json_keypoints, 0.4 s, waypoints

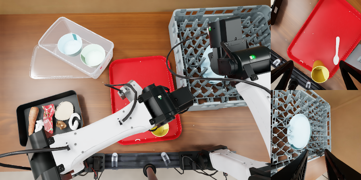R 336 -293 296, 49 -57 -66, 2 -75 67, 35. L 188 7 198, 28 18 -94, 65 -76 5, 93. Camera 65 29 789, 30 -1 -95, -2 -100 0
{"right": {"points": [277.7, -224.5, 375.0, 335.6, -272.9, 277.8, 336.7, -314.0, 314.4]}, "left": {"points": [154.6, -14.1, 310.7, 224.9, -35.1, 200.3, 151.2, 50.1, 194.8]}}

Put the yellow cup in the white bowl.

{"right": {"points": [222.4, -308.9, 435.8, 294.5, -316.6, 336.1, 304.4, -364.6, 362.6]}, "left": {"points": [89.0, -87.4, 277.2, 145.4, -124.8, 163.0, 91.4, -24.8, 160.2]}}
